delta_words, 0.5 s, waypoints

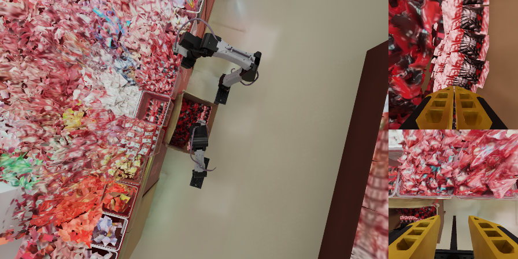R -54 921 451, -47 87 13, 26 0 96, 40. L 41 1353 100, 12 90 41, 96 0 -27, 0. Camera 1182, 0 100 7, 100 0 0

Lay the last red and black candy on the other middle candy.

R right 0 tipaway 0 close 1 L right 10 down 29 away 14 cw 1
